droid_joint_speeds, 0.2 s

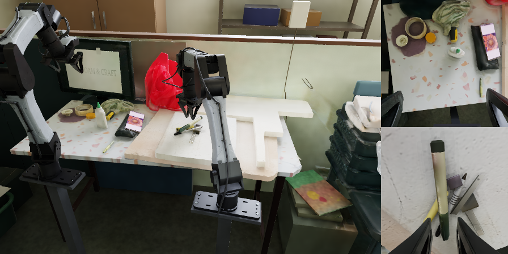R joints 29 126 117 -84 0 57, 361 -109 112, -3 -3 -100, -46 -89 4, 31. L joints 14 78 98 -85 6 11, 273 357 302, 46 -1 -89, 1 -100 1, 98. Camera -603 -332 630, 84 19 -50, 23 -97 1

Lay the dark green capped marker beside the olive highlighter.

[-0.02, -0.01, -0.12, 0.13, 0.01, -0.02, 0.68, 0.00, 0.00, 0.00, 0.00, 0.00, 0.00, 0.00]
